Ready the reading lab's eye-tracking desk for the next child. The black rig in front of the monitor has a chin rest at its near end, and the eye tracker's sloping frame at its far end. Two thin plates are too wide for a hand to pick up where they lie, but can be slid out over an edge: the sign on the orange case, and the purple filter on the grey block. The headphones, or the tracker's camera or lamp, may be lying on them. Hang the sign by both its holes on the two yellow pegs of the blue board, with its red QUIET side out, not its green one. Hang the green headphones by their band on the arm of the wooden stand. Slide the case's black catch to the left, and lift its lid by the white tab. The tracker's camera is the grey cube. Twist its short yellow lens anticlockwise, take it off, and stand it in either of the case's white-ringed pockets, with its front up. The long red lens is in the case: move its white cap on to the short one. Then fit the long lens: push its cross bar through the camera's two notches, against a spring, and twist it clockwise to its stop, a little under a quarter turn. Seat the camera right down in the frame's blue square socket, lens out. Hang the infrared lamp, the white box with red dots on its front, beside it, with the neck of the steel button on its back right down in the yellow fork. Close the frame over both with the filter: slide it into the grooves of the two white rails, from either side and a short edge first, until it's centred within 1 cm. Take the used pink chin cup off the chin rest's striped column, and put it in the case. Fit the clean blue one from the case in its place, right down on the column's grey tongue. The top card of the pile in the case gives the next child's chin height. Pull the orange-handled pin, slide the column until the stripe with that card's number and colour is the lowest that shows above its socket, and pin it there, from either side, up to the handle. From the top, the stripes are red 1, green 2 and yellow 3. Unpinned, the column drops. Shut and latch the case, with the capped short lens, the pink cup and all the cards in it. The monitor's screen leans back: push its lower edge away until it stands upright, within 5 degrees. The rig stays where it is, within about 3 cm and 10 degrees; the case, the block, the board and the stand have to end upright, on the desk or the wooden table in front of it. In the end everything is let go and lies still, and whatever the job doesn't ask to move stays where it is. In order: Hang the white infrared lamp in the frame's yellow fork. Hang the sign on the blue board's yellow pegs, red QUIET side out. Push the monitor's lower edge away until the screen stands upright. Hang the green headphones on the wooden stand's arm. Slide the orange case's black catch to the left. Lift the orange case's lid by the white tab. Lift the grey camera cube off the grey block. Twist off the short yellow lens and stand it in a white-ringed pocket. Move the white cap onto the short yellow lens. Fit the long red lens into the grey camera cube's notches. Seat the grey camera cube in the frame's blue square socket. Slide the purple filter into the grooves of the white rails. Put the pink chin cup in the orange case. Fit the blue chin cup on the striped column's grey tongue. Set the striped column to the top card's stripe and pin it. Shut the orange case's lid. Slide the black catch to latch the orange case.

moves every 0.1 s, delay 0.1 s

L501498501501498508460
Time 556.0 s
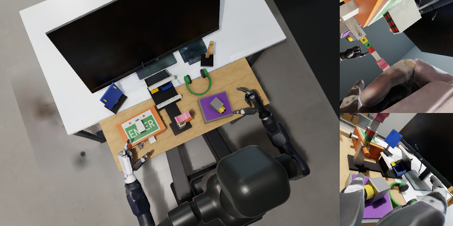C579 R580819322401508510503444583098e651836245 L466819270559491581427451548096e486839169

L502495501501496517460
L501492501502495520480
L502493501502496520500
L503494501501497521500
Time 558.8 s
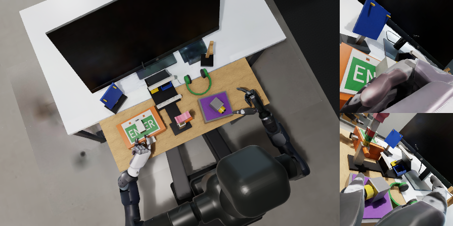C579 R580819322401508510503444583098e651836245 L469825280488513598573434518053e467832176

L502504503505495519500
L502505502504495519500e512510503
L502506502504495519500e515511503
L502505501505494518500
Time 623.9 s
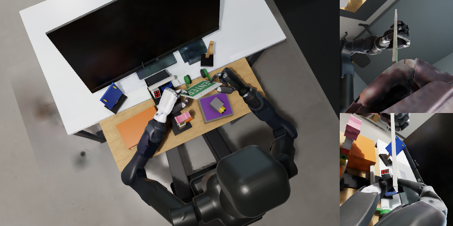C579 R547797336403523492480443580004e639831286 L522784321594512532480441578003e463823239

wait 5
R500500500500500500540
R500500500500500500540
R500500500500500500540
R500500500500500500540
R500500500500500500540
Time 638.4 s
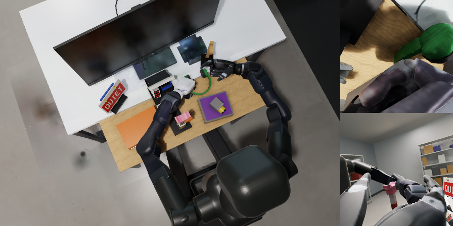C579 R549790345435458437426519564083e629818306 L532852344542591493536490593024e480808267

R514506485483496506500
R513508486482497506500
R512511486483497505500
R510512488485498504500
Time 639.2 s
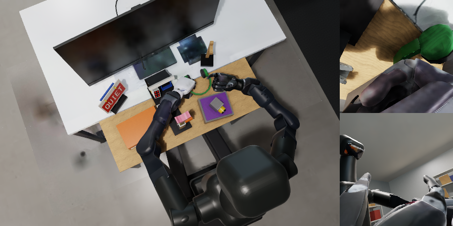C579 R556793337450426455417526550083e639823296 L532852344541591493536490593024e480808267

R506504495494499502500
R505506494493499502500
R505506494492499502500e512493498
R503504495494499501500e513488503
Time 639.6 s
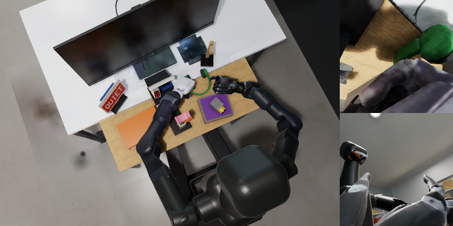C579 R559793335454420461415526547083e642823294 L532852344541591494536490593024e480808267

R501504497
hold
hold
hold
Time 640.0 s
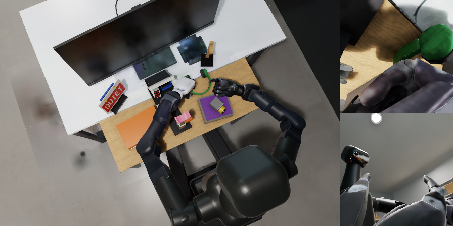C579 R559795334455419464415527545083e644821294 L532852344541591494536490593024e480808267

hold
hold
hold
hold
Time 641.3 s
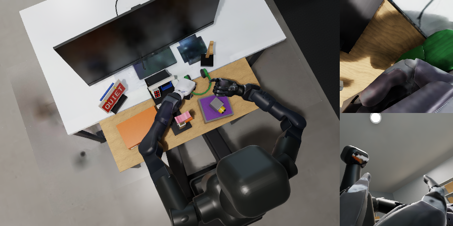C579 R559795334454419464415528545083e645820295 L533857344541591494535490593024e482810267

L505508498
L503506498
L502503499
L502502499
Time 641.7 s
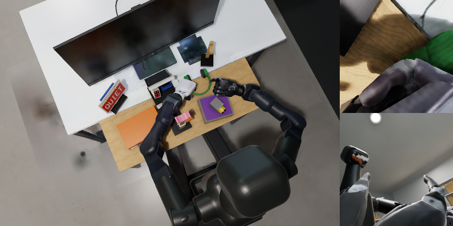C579 R559795334454419464415528545083e645820295 L534859344541591494536490593024e483811267

L501502499
L501502498
L501502499
L501502499
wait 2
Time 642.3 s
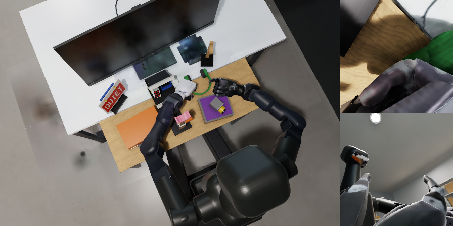C579 R559795334454419464415528545083e645820295 L534860344541591494536490593024e484811267

hold
L500500500500500500473
L500500500500500501473
hold
hold
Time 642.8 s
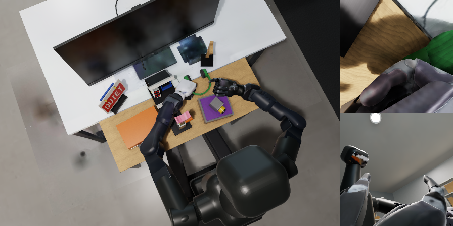C579 R559795334454419464415528545083e645820295 L534860344541591494536490593006e484811267

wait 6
L500495500
L500491500
L498474497500501498499
L495458497501501497499
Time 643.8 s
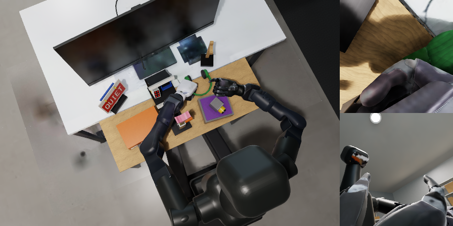C579 R559795334454419464415528545083e645820295 L535858342540591492538492592006e482811267

L484447490501504494499
L475445482501507491499
L470447477501507491499
L469449476501506491499
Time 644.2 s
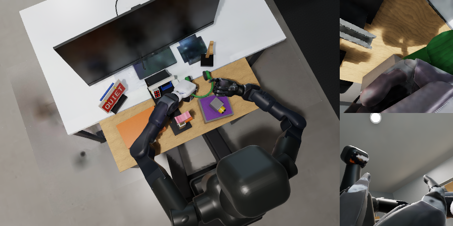C579 R559795334454419464415528545083e645820295 L531841335547587486544490589006e472805264

L471446478501504492499
L472445479501501492499
L475442482501497492499
L478441485500494492499
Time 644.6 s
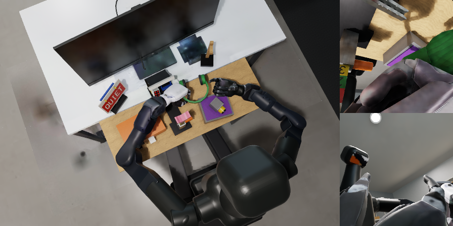C579 R559795334454419464415528545083e645820295 L522822325556581481548487587007e459799257

L489438490498494490499
L499436494496495489499
L514452503497499489499
L525470507499503489499
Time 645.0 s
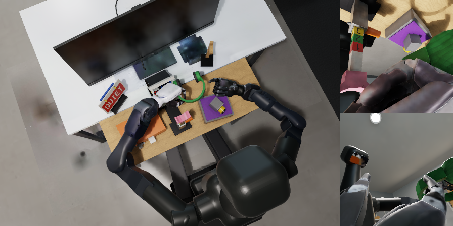C579 R559795334454419464415528545083e645820295 L519802321567571481540487591007e453792254

L528482508498505490499
L520488506498503493499
L514494507500502495499
L512499506501502495499
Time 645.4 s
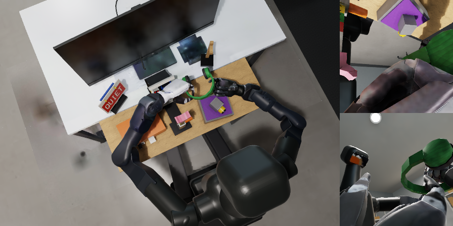C579 R559795334454419464415528545083e645820295 L528797323573564475543486589007e458792259

L511501506500502496499
L510501505500502497499
L508501504501501497499
L507500503501501497499
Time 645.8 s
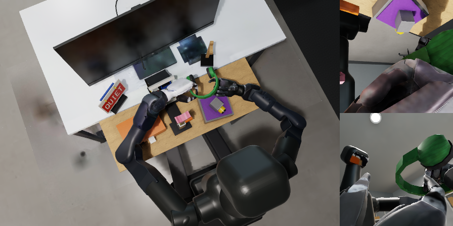C579 R559795334454419464415528545083e645820295 L532798324574561473545485588007e461794261

L506500504
L506500505501501498499
L505500504
L503498503
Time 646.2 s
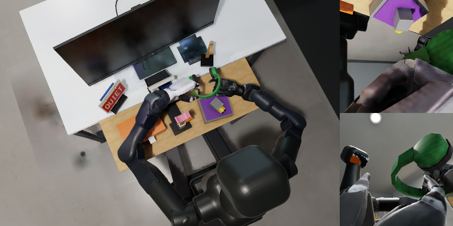C579 R559795334454419464415528545083e645820295 L534800325574560471546485587007e463795263

L501497502
L499496502
L499496502
L499496502
L499496502
L499496502
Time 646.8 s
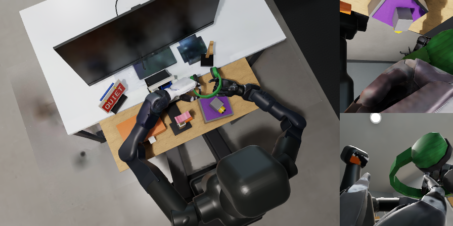C579 R559795334454419464415528545083e645820295 L535800325575560471546484587007e464795263

L499497501
hold
hold
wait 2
R500500500500500500460 L503505504501499499499
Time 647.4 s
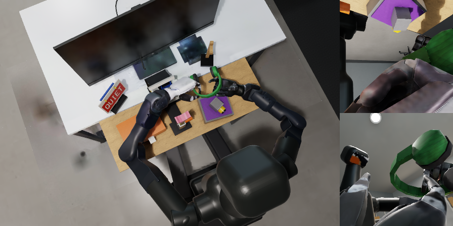C579 R559795334454419464415528545083e645820295 L535799326575560472546483587006e464796263

R500500500500500500460 L504509506502498499499
R500500500500500500471 L505511505501497499499
R500500500500500500490e505488509 L504509502
Re506485510 L504508502
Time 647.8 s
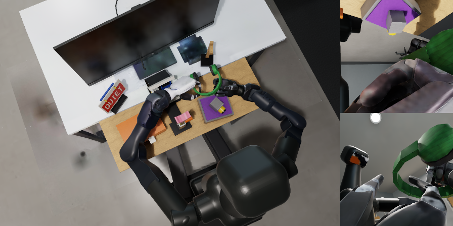C579 R559795334454418464415528545038e645820295 L535802328577559476543480588006e465798263

L504508503
R501498501 L504507503
L504508503
Re503490507 L504507502
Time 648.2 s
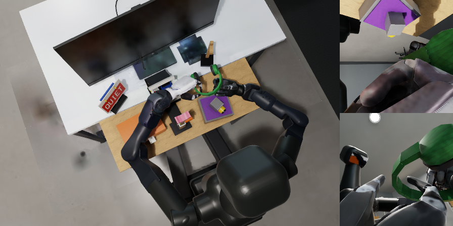C579 R559795334454419464415528545036e646817297 L537804329577559476542480588006e466799263

Re503490506 L504505501
L502503500
L501502500
hold
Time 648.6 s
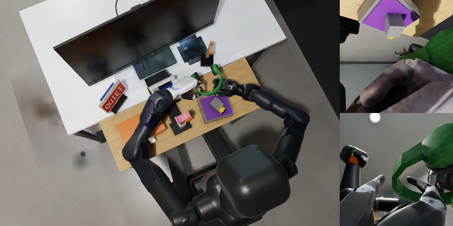C579 R559795334454419464415528545036e647815298 L537805329577559476542481589006e467800264

hold
hold
hold
hold
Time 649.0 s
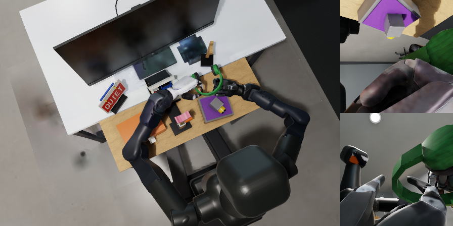C579 R559795334454419464415528545036e647815298 L538805329577559476543481588006e467800264

hold
hold
R499498500499500499467
R497496501497500498467
R497497500
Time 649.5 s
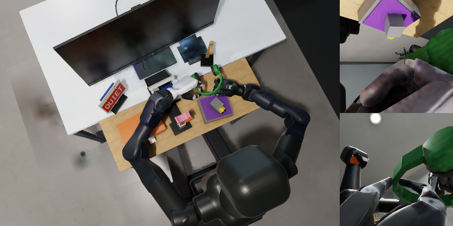C579 R559794334454419465415529545008e647815298 L538806329577559476542481588006e467800264

R499498500
hold
hold
hold
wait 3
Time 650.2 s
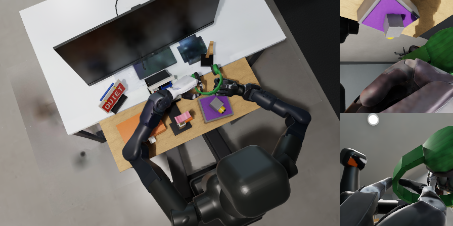C579 R559794335453419466416530545008e648814299 L537805330577559476542481589006e467800264

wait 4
L500500500500500500540
L500500499500500500540
L500500499500500500539
L500500500500500500524
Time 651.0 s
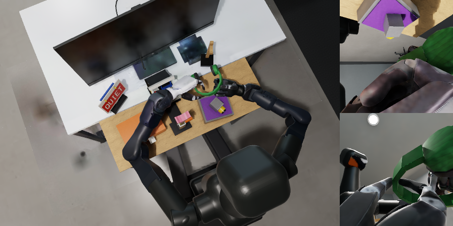C579 R558794334453419466416531544008e648814299 L537805330577559476542480588038e467800264

L500500500500500500512
hold
L496497501
L493494502
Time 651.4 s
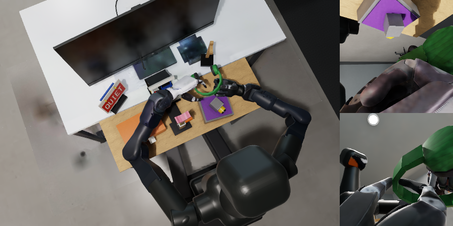C579 R558794334453419466416531544008e648814299 L538805329577559476542480588053e467799264

Re502493504 L483487502
Re502492505 L473480502
L476483504
R502500506496503501497 L476489495500497501500
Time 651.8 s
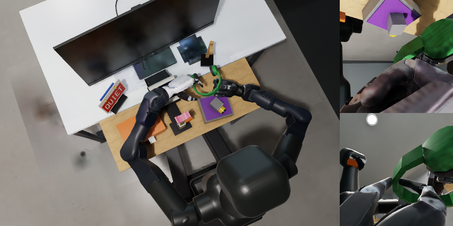C579 R558795334452419466416532544008e648813299 L532801330577559475543481588053e464797263

R503505511491505502497 L473492484499496501500
R502508513488506502497 L469494478498496501500
R502510512487505501497 L464497478500495502500
R501509510487505502497 L464499478501495503500
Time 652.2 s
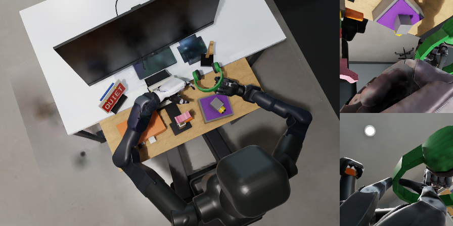C579 R560796339452415479418535546008e649813298 L522797324577560478540481590053e457795257

R501508510487505502497 L466499478501495503500
R499506505492503502497 L477500486501496502500
R500506506492503502497 L477504487504496504500
R500507511488505502497e500502498 L472507484508495506500
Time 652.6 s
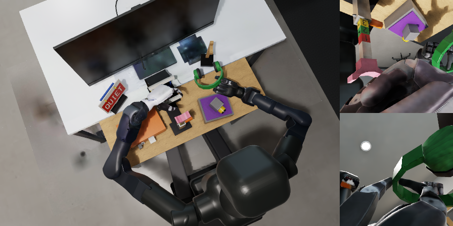C579 R560798343453412494420540545008e649815296 L510797318575564484536480591053e448794246

R500508511488505502497 L472508482508496506500
R499509510487505501497 L470511480508495508500
R500511512485505501497 L472515477509495511500
R500509509488504502497 L478514479507496509500
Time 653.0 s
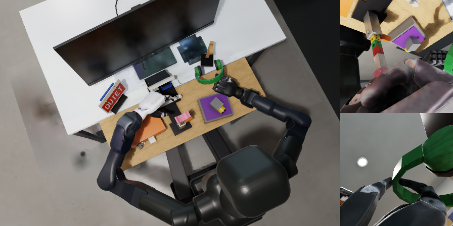C579 R561800349455412513423546544008e649817295 L501800311569572497532473591053e442795235

R500508509489505502497 L480515477504496509500
R500508511487506502497 L479517474504495511500
R499508510488505502497 L481517474503495511500
R499508509488504502497 L481519473502494511500
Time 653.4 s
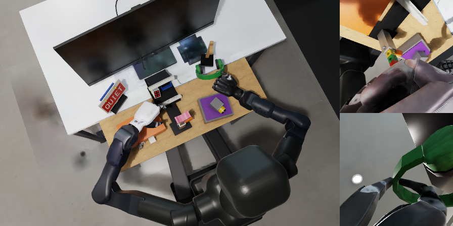C579 R562803354459414531425551542008e649818293 L493805302558581507532470590053e438795222

R499508510486505502497 L482520472502494512500e495500463
R499508510487505502497 L483519472501495511500
R499508510488504502497 L484520471500495511500
R499509511487505502497 L484522471500494512500
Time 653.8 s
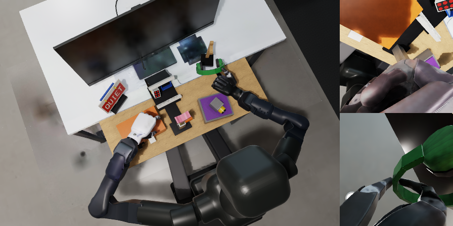C579 R563806359464420548426556538008e648820293 L486812293543589513531471591053e436794209

R499507510488505502497e491513494 L486520472500495511500
R498507509488504502497e488515492 L486522472501495511500
R499509510486505503497 L485524472501494512500
R498510509486505502497 L487524472500494510500
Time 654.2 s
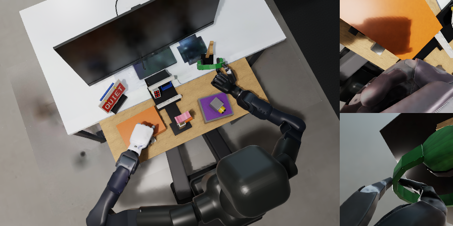C579 R565808365471428563428560534008e645823291 L480819283526595519529473592054e435792196

R497508510487504502497 L489525473500494510500
R497506511487504502497e479516495 L488529474501493511500e510512470
R497505510489504502497e476519493 L492528476500494509500e512517473
R496507509487505504497 L493531477501493508500
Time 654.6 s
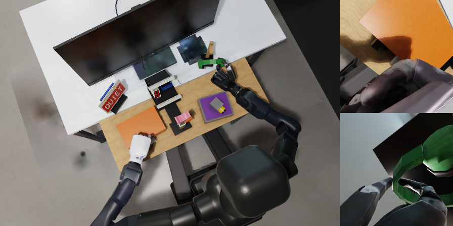C579 R566811370477440577429564529008e640827291 L474828274506597525525475593054e437793185

R495510509486505503497 L494532480502494509500
R495505509489504503497e471515496 L497531481501494506500e521530475
R494500504494501502497e473516493 L501521487500496502500e520529481
R492504503495500503497 L501518490500497501500
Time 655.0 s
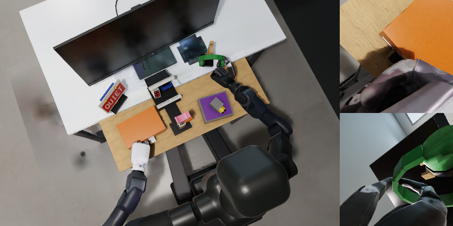C579 R568813375485452586430567524008e633831289 L471838268492595529521474594054e442801177

R492506504495500502497 L499517492501497503500
R493504505496500501497 L498517492501497503500e521524485
R494502504497500501497e480508497 L500515493501497502500e523526485
R494503503497500500497e477510495 L500513494501497501500
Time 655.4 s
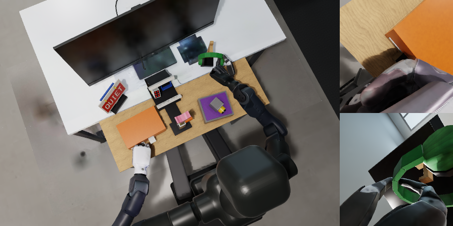C579 R568814377487456589429566523008e628834289 L470842266486594531519472594054e448808172

R492504501496500502497 L500511494500498501500
R490503500497498501497 L499509495500498502500
R493501502498499501497 L499508496501498502500e517516491
R494502503e480507496 L500508497501498502500e519518491
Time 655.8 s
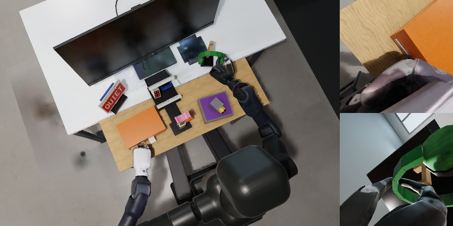C579 R567815379489459590429567521008e622836288 L469846264481593531518472594054e453813169

R494502501e476509494 L500507497
R491502498498499502497 L501505497
R489501496 L500502499
R491500497
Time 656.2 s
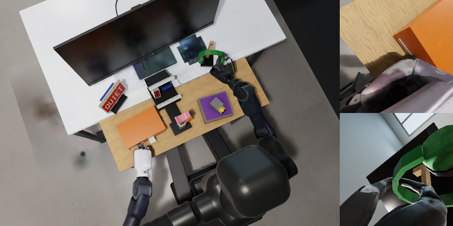C579 R568816380489460591428567521008e617838286 L469848264480593532516471594054e457817167

R493499498
R493499498
R494500498
R496500498
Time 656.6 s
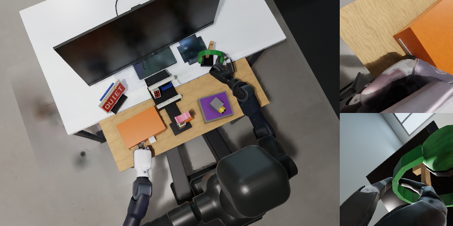C579 R567815380489460591428566521008e617838286 L469848264480593532516471594054e457817167

R498500499
hold
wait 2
R500503509500499501497
R501504518500498502497
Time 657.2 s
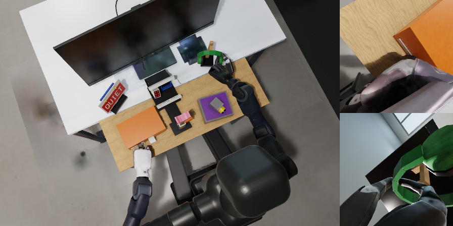C579 R566816380488460591428566520008e616838287 L469848264480593532516471594054e457817167

R503505523501498502497
R505503522e490496508
R506501517502500501497e489498505
R503504509
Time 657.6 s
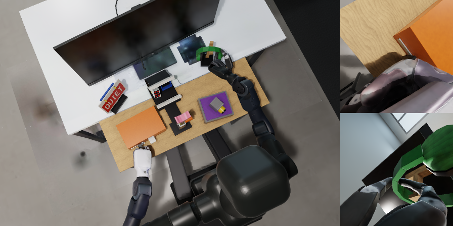C579 R566818387487460591426565518008e615836290 L469848264480593532516471594054e457817167

R499508503
R500509503
R501506502
R501506501
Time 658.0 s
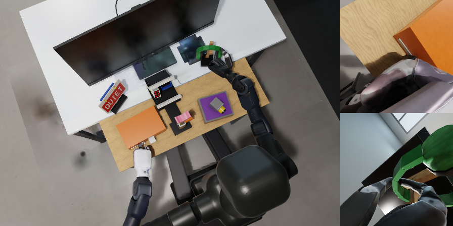C579 R566821389486460591426564518008e613836290 L469848264480593532516471594054e457817167

R501506500
R501508500
R500508500
R500505500
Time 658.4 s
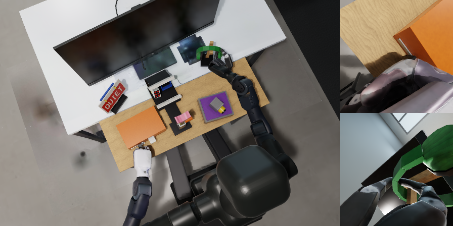C579 R566823389487460591425564518008e613836289 L469848264480593532516471594054e457817167

R501502499
R501502499
hold
hold
R500501500500499500531 L499506502
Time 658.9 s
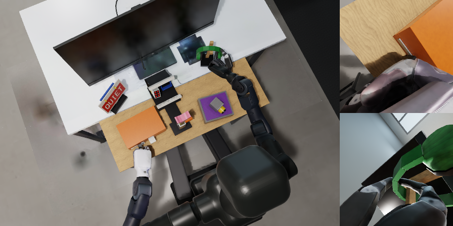C579 R566823389487459590425564518008e613837289 L469848264480593532516471594054e457817167

R500500500500500500531 L497512504
R500500500500500500516 L497515505
R501501500499500500506 L498515506
L497509503
